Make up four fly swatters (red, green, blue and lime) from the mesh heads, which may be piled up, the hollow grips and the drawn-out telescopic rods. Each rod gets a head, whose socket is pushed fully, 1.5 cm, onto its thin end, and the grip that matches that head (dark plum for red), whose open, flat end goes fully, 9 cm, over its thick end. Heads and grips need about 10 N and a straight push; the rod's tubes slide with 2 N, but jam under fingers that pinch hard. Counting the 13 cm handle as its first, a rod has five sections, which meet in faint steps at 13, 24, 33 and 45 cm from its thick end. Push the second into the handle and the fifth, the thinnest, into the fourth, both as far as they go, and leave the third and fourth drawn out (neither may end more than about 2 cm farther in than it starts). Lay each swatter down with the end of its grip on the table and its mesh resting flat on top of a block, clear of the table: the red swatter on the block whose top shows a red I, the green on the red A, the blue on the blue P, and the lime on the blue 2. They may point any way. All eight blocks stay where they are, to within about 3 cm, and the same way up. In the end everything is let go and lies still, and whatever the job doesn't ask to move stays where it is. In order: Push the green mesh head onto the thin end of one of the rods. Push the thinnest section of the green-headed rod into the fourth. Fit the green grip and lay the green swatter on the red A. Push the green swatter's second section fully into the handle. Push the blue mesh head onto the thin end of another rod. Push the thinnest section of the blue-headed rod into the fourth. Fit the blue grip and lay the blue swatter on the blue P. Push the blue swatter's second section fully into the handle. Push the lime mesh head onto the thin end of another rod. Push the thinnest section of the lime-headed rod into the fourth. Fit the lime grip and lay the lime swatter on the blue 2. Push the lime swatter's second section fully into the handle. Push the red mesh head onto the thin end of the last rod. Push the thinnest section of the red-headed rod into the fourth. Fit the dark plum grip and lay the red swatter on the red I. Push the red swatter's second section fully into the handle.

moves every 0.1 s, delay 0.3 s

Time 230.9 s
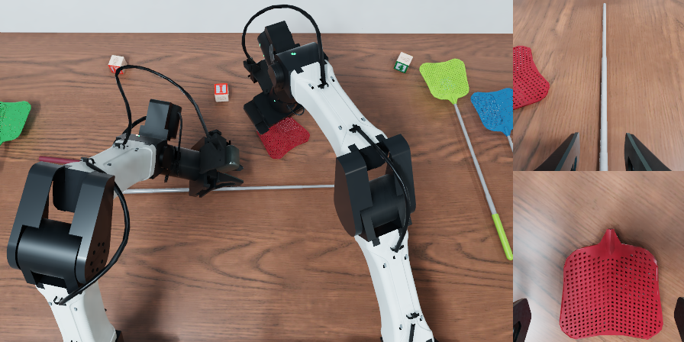C566 R502709372482596521583503556091 L485709338585553501501500400030

R502497506
R502497506
R502498505
R502500502
hold
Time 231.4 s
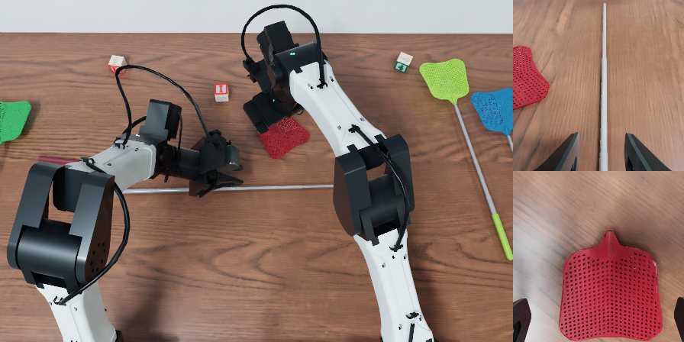C566 R502709373483596522583502556091 L485709338585553501501500400030

hold
hold
hold
R498511504498500500500 L506512500500500499494
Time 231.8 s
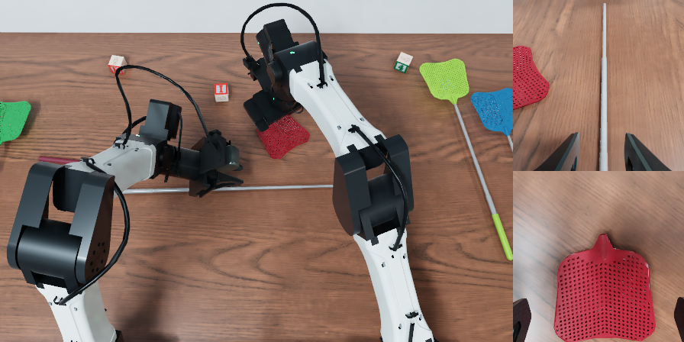C566 R502708374485596523583500555091 L485709338585553501501500400030

R496519507497500500500 L511521500500500499494
R496522508497500500500 L511525496
R496521506497500500500 L508525491495499501495
R495514507498500500500 L504524491495499501495
R495510508 L503523491495498502500
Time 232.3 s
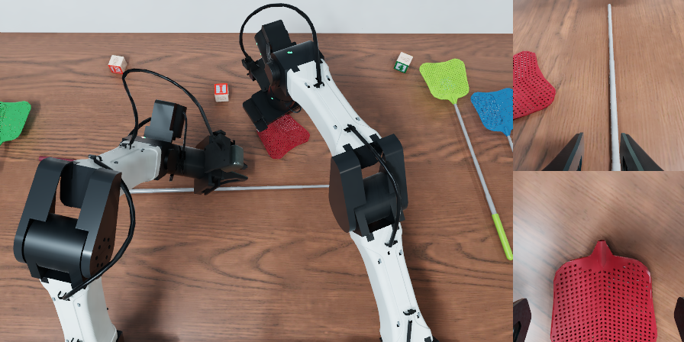C566 R502714375486597521583501555091 L489712340586551502500505400025

R495509507499500501500 L501522491495498502500
R497508504 L500519491496498502500
R497504504 L498516492496498502500
R498500502 L497516492496499502500
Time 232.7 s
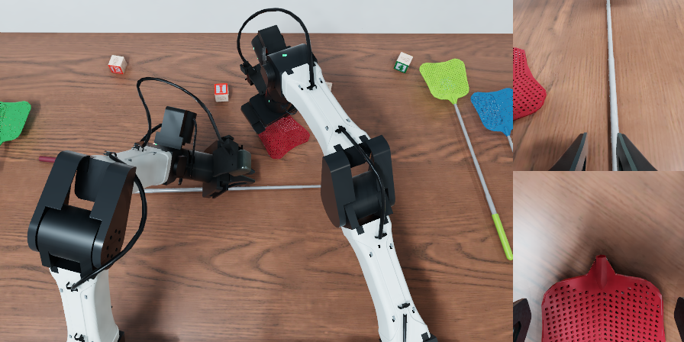C566 R501719377487597518583501555091 L491717340586550501500503400020

R498497502 L497517492497499502500
R498497501 L497518493498499502500
R498498500 L497517493498499502500
L496515491497499502500
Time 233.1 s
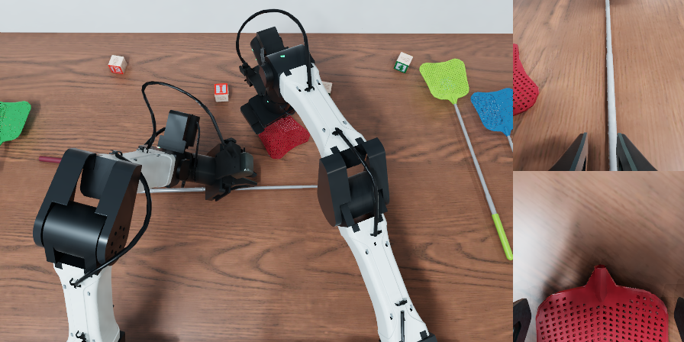C566 R500720378487598518583501555091 L492719340586550501500502400020

L496513491497499503500
L497510492497499502500
L497510492497499502500
L496510492497499502500
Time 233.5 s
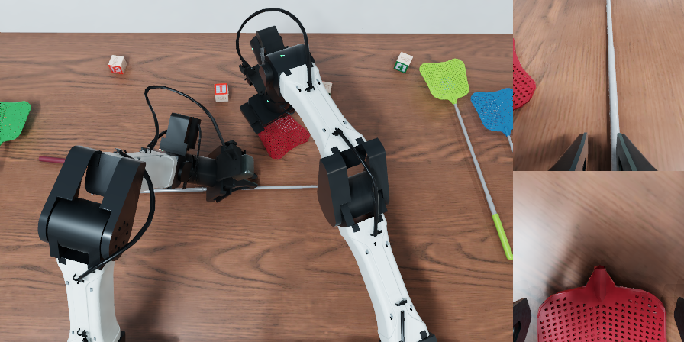C566 R500720378487597518584501555091 L492721340586550501500502400020

L496509493498499502500
L497507494498499502500
L498505497
L499502499
hold
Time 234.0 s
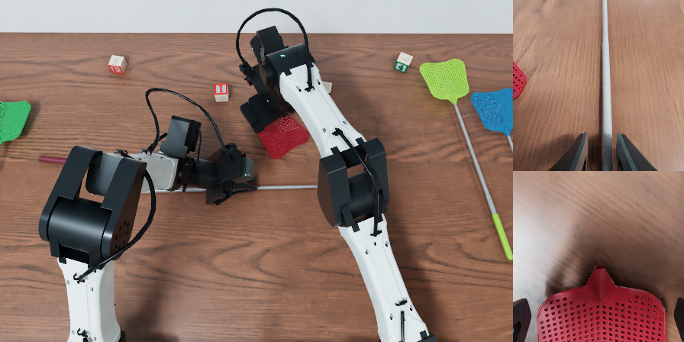C566 R500720378487597518584501555091 L492723338586551500500501400020

hold
hold
hold
R500502500
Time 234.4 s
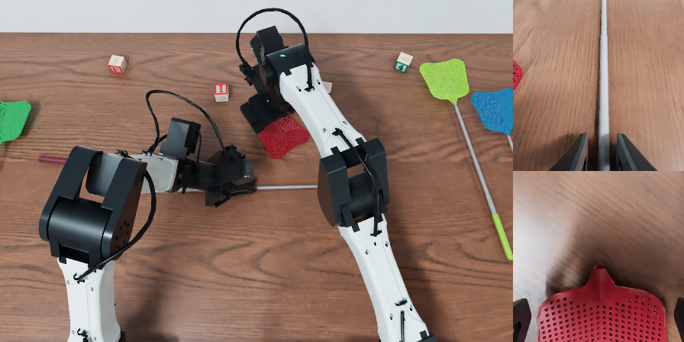C566 R500720378486597518584502555091 L491724338585552501501500400020

R501504501500500502500
R501506500
R502505498
R504498500
R507499498
R506498498
R506498498
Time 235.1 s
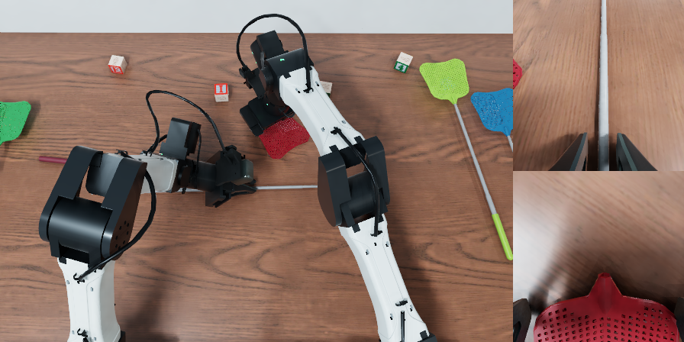C566 R500723378485597518583503555091 L491724338585552501501500400020

R506498498
R506498498
R506498498
R504498499
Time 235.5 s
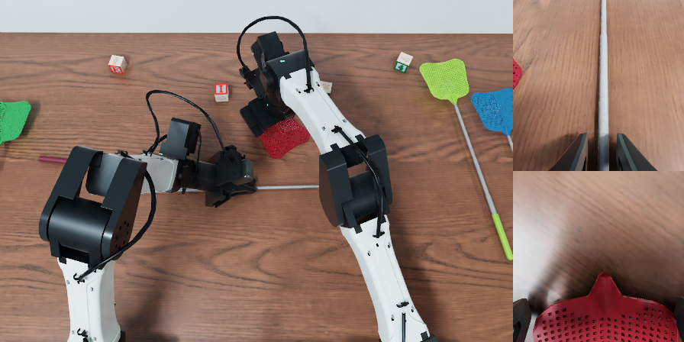C566 R500723378485597519583502555091 L491724338585552501501500400020

R503498499
R503498500
R503498500
R503499501
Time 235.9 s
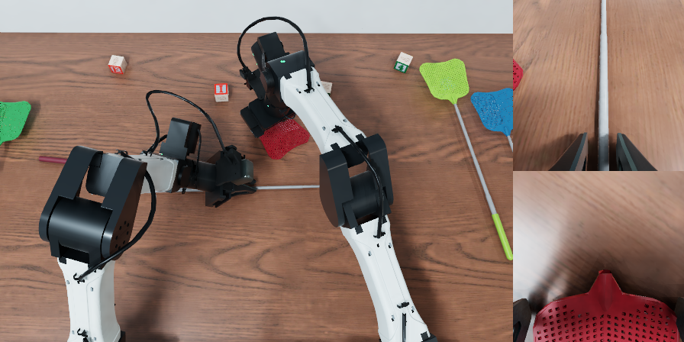C566 R500723377485597518583503555091 L491724338585552501501500400020

R502499501
R502499501
R502499501
R502499502
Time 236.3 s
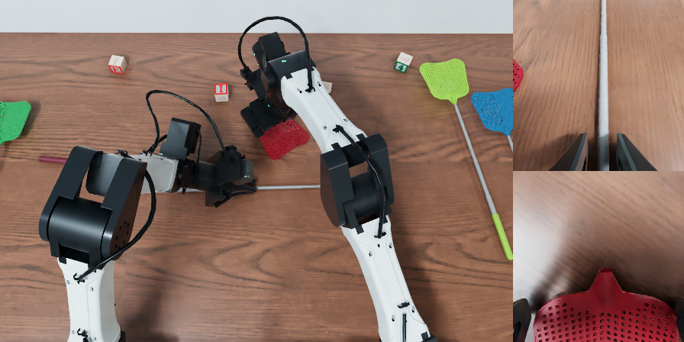C566 R500723377484597518583504555091 L491724338585552501501500400020

R502499501
R501499502
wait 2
R499499502
R499499502
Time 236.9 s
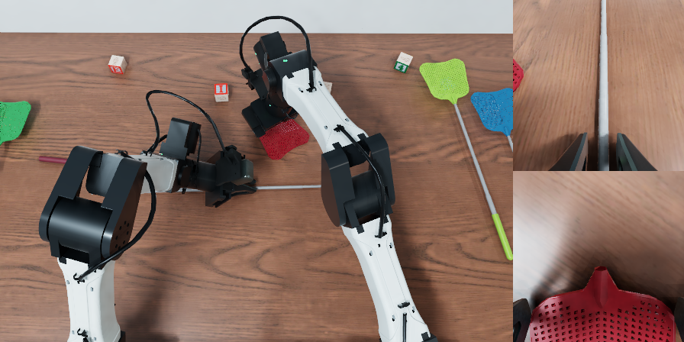C566 R501723377484597517583504555091 L491724338585552501501500400020

R499499501501500499495 L500500500500500500495
R499499501501500499495 L500500500500500500495
R499499501501500500492 L500500500500500500492
R498499501501500500492 L500500500500500500493
R499499500501500500495 L500500500500500500494
R499499501501500500495 L500500500500500500495
R499499500501500500506 L500500500500500500495
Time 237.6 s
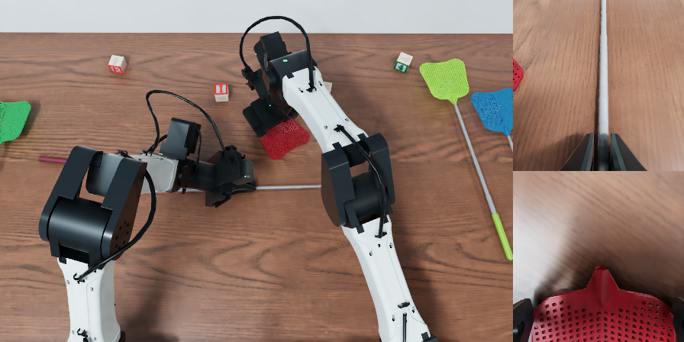C566 R501723377484597517583504555086 L491724338585552501501500400010

L500500500500500500495
L500500500500500500495
L500500500500500500495
L500500500500500500506
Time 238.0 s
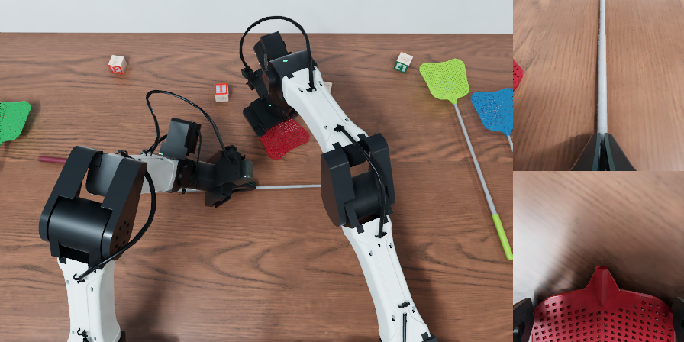C566 R501723377484597518583503555086 L491724338585552501501500400005

R502491500 L500495498
R502483499 L500490496
R507473493500497500500 L499488484
R511463490502494501500 L498487473501500499500
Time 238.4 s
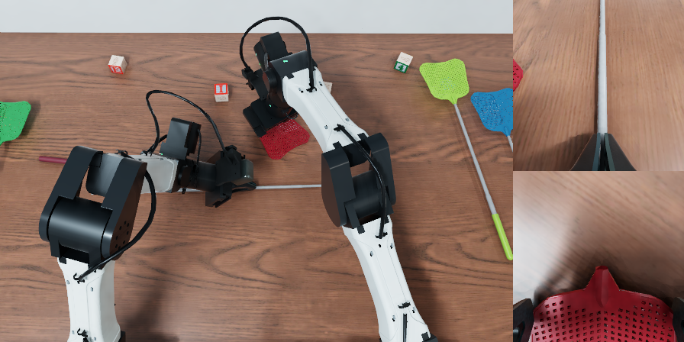C566 R501723377484597518583503555086 L491724338585552501501500400005

R519463483502489501500 L498488467
R526469478502486501500 L499488467503500498500
R525481480501487501500 L499489473502500498500
R524493476500485502500 L499490475
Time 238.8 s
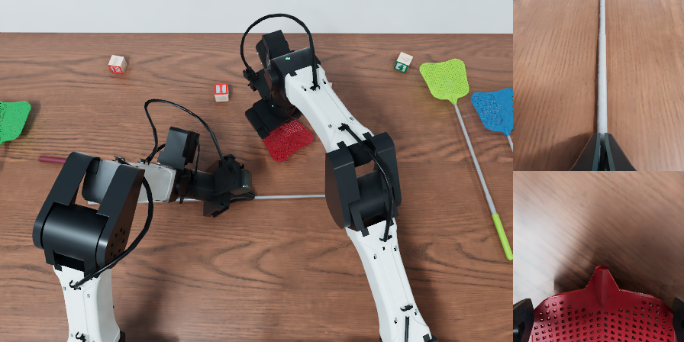C566 R504716372485598516581502558086 L490723329585552499500498400005

R523501473500483502500 L499490476502500497500
R525503468499481502500 L499490474502500497500
R517499479499485503500 L500491483
R516497480500484503500 L500491482
